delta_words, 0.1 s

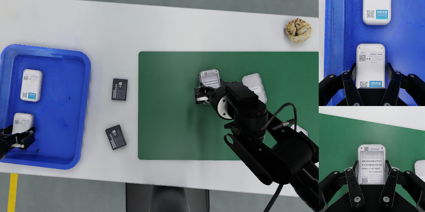R 155 650 74, -7 90 42, 99 0 16, 59. L -453 681 -68, 4 94 34, 99 0 -11, 67. Camera 695, -1 100 1, 100 1 0

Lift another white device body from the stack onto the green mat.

R right 2 up 13 near 1 tipaway 0 close 9 L left 2 up 13 tipaway 0 close 1
